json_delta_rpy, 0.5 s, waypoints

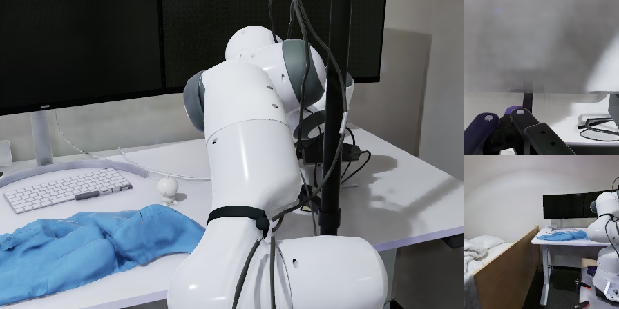R 810 -181 14, 56 8 -83, -14 99 0, 66. Camera -534 81 567, 93 -5 -36, -5 -100 0

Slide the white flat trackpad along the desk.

{"arm": {"position": {"x": -25.8, "y": -2.8, "z": -5.5}, "rotation": {"roll": -1.1, "pitch": 5.7, "yaw": 5.3}}}
